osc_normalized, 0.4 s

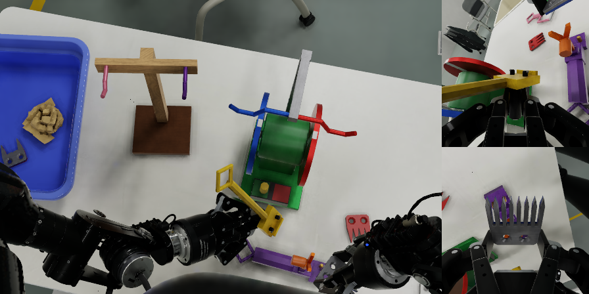R 241 -119 120, -6 38 -92, -88 41 23, 62. L 301 20 122, 56 -70 -44, -71 -14 -69, 17. Camera 78 32 1034, 35 9 -93, 25 -97 0

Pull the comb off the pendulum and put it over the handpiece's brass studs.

[0.060, -0.048, -0.280, -0.148, -0.294, 0.552, 0.51, 0.000, 0.000, 0.000, 0.000, 0.000, 0.000, 1.00]
